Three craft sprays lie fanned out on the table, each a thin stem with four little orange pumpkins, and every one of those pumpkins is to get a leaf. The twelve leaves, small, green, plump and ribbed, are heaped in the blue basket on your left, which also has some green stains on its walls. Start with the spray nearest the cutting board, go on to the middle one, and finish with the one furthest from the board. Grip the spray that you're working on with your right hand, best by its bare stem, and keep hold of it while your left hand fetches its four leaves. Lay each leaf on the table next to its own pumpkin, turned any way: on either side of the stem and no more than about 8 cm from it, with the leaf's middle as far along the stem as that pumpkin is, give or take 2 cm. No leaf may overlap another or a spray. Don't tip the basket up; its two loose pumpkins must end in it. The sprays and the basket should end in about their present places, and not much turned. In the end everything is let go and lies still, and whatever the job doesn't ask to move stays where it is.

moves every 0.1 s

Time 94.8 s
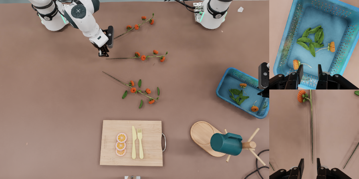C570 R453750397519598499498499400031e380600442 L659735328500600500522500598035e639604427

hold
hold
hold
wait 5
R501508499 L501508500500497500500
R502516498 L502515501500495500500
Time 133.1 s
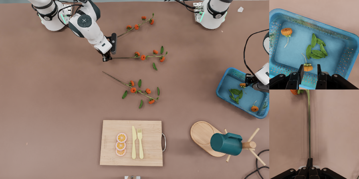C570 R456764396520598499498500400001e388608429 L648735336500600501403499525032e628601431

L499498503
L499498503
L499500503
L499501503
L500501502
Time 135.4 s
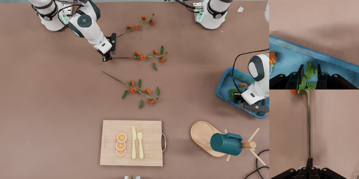C570 R456764396520598499498500400001e388608429 L642760321499600501403499523032e627616408

L501518490
L501517490
L501515490
L501513490
L502512490
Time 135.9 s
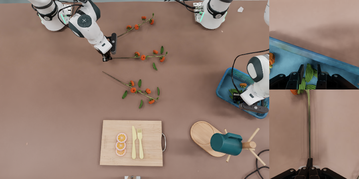C570 R456764396520598499498500400001e388608429 L642762321499600501403499523032e627617407

L502511490
L502510492
L501508494
L501505497
hold
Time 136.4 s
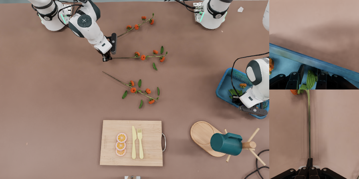C570 R456764396520598499498500400001e388608429 L642765319499600501403499523032e627619404

L500498500
L500497501
L499497501
L499497502
L499497502
L499497502
L499497502
L499497502
L499497502
L499497502500499500468
L499498502500499500468
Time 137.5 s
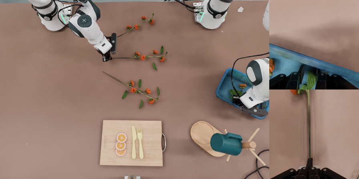C570 R456764396520598499498500400001e388608429 L642765318499600500403499523030e627619404

L499499503500500500470
L499500504501500500485
L500491504501500500487
L500482503501500500487
L500462503501500500487
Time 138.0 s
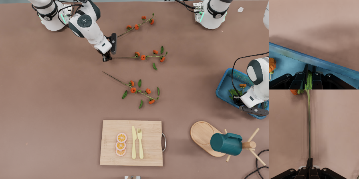C570 R456764396520598499498500400001e388608429 L642762318499600500403499523013e627618406

L500446503
L501443504
L503447505
L505463507
L507479507502500497490
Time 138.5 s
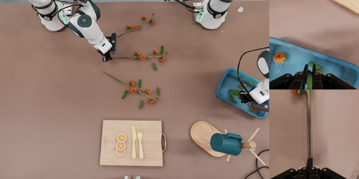C570 R456764396520598499498500400001e388608429 L641743317496600499403496523013e627610415

L507493506502500496490
L508500505502500496490
L508503504502500496490
L508502503502500495490
L508501501502500495490
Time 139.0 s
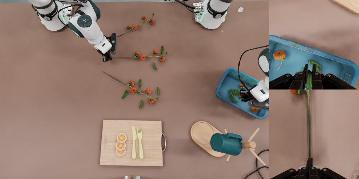C570 R456764396520598499498500400001e388608429 L640742319496600499403496523013e627609416

L509501501501500495490
L507500500501500496490
L505501500
L503501500
hold
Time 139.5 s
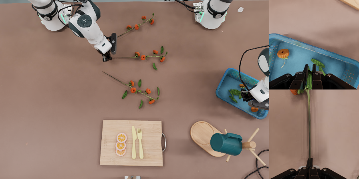C570 R456764396520598499498500400001e388608429 L642742319500600500403500523013e627609416

hold
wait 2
L493500503
L486499507
L466498520500499500490
L449496533500497501490
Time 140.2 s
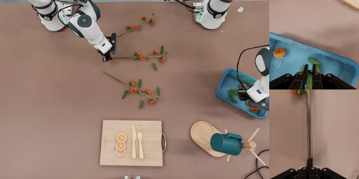C570 R456764396520598499498500400001e388608429 L638743321500600502403500522013e625608418

L432492545499496501490
L423488552498495501490
L420486556497494501490
L421485558497493501490
L423486557497492501490
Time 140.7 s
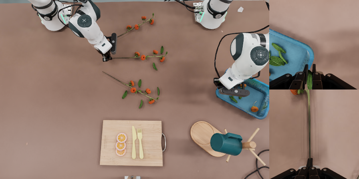C570 R456764396520598499498500400001e388608429 L609741339500600503401500514013e619602429

L424487556497491501490
L425488554497491501490
L426489553497490501490
L426490552497490501490
L426490551497490501490
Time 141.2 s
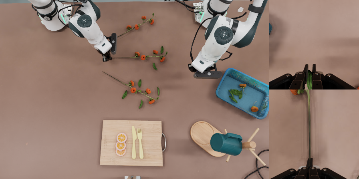C570 R456764396520598499498500400001e388608429 L578739359500600503400500501013e616598441

L426490550497490501490
L426491549497490501490
L426491549497490501490
L427491549498491501490
L427492548498491501490
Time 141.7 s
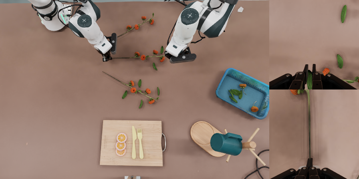C570 R456764396520598499498500400001e388608429 L549737379500600502401501488013e611597447

L425491546498492501490
L424493544499492501490
L422497543500493501490
L428512537501494500490
L434526532501495500490
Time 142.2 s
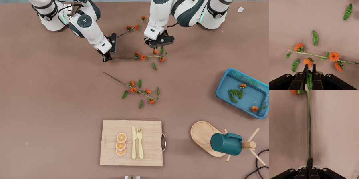C570 R456764396520598499498500400001e388608429 L523735398500600498402500479013e605598447

L447546523502496500490
L456560516503498501490
L468565508503499502490
L477563502503499502490
L484551498
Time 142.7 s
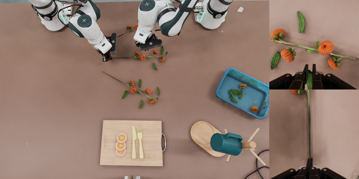C570 R456764396520598499498500400001e388608429 L513754405502600500403502476013e592606436

L487538496
L488524496
L488515496
L489508497
L490505497
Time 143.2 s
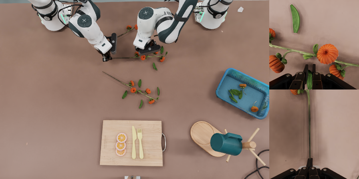C570 R456764396520598499498500400001e388608429 L513763404502600501403502476013e586611430

L490504498
L491503498
L490503498
L491503498
L491503498
L492503498
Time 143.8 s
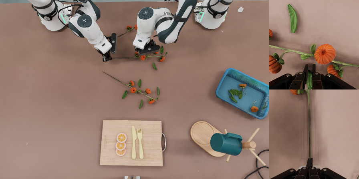C570 R456764396520598499498500400001e388608429 L511764404501600501403501476013e586612430

L495503499
L497502499
hold
hold
hold
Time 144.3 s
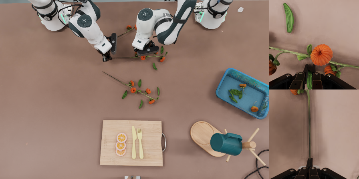C570 R456764396520598499498500400001e388608429 L510765404500600501403500476013e585613429

L501498500
L501498500
L501498500
L501498500
L501498500
L501498500
L501498500
L501498500499500500514
L501498500499500500514
L501498500499500500514
L501498501500500500506
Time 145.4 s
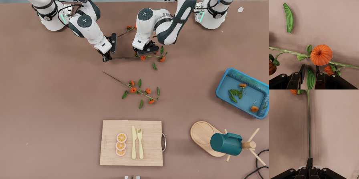C570 R456764396520598499498500400001e388608429 L510764404500600501403500476027e585612429

L501489501
L501481501
L504458501
L507438502
L519428499502502499500
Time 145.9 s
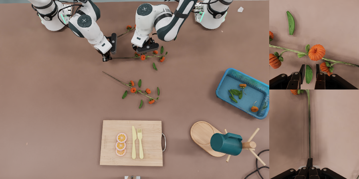C570 R456764396520598499498500400001e388608429 L509757402499600499403499475026e588609432

L531426496502504500500
L553441489502506500500
L568457485502507500500
L583477481503508500500
L590490478503510500500
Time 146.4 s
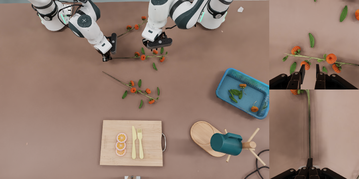C570 R456764396520598499498500400001e388608429 L523735394500600497402499482026e605598446

L594498476503511500500
L593500474503512501500
L589500473502513502500
L586500473502514502500
L584499473502514503500
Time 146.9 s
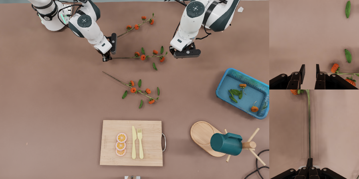C570 R456764396520598499498500400001e388608429 L562735379502600499400502499026e616595454

L582499473501514503500
L582499472501515503500
L582500471501515503500
L582500470501515502500
L583501468500515502500
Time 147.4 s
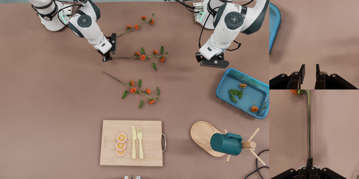C570 R456764396520598499498500400001e388608429 L595734367500600501401500516026e622595455

L583501467500515501500
L584501464500516501500
L585502460500515500500
L586505458501514499500
L584508458502513499500
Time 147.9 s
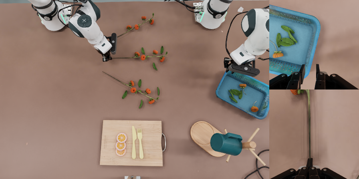C570 R456764396520598499498500400001e388608429 L627732354499600498405500532026e627595451

L582510459503512499500
L570511464504510499500
L558510468504508500500
L540510475503505501500
L526509480503504503500
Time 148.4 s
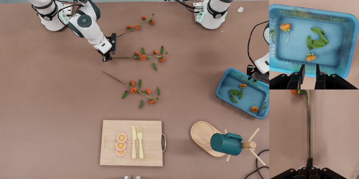C570 R456764396520598499498500400001e388608429 L651733344503600498409503541026e629598440

L514508486502503503500
L507507490502502504500
L502507494502501504500
L500507496502501504500
L499507497502501504500
